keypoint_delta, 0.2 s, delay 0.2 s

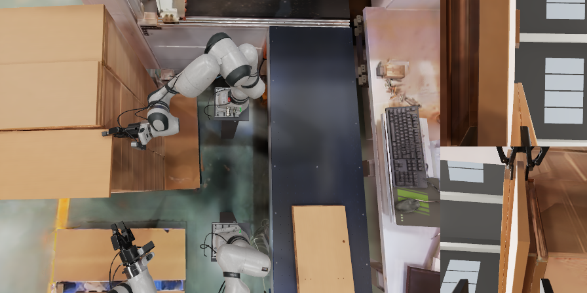R -457 1060 -186, -46 3 89, 8 100 0, 60. L -548 1084 228, -99 0 -14, 0 -100 -1, 37. Camera 1513, 0 99 15, 100 0 0

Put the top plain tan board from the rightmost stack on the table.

R500500500499495500500504500 L521499494500539498500466497
